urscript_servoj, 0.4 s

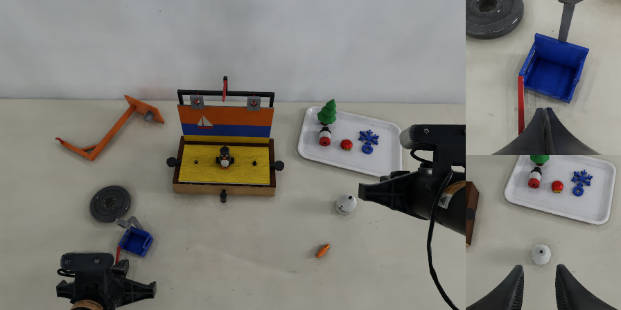R joints 9 68 -48 -8 34 14, 326 -266 235, 64 0 -77, 1 -100 0, 25. L joints -55 100 -9 -59 -44 5, 232 203 36, 71 2 -71, 2 -100 -1, 0. Camera 91 -20 628, 58 2 -81, 4 -100 0
servoj([0.1635, 1.1922, -0.8451, -0.1457, 0.5894, 0.2517]) # right
rq_move(191) # right
servoj([-0.9588, 1.7506, -0.1564, -1.0323, -0.7654, 0.0903]) # left
rq_move(255) # left

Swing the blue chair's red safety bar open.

servoj([-0.9671, 1.7204, -0.1181, -1.0091, -0.7731, 0.0687]) # left
